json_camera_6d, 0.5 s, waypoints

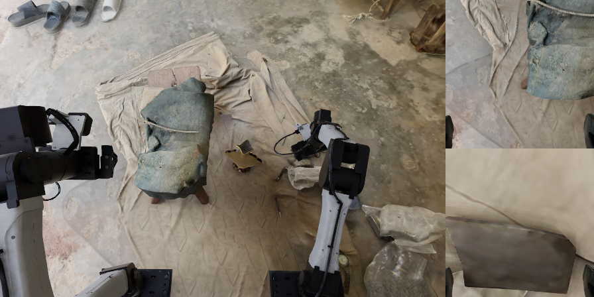R 357 15 1086, 3 31 95, 93 -35 8, 98. L -300 23 583, 1 -6 100, 100 0 -1, 98. Camera 1031, 0 -41 -91
{"right": {"position": [0.357, 0.015, 1.086], "rotation": [-0.362, -0.881, 0.304, 0.932, -0.353, 0.083], "gripper": 0.098}, "left": {"position": [-0.300, 0.023, 0.583], "rotation": [0.004, -0.998, -0.064, 1.000, 0.005, -0.005], "gripper": 0.098}}

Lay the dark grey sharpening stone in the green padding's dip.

{"right": {"position": [0.357, 0.016, 1.101], "rotation": [-0.360, -0.882, 0.306, 0.933, -0.350, 0.087], "gripper": 0.098}, "left": {"position": [-0.300, 0.023, 0.583], "rotation": [0.004, -0.998, -0.064, 1.000, 0.005, -0.005], "gripper": 0.098}}
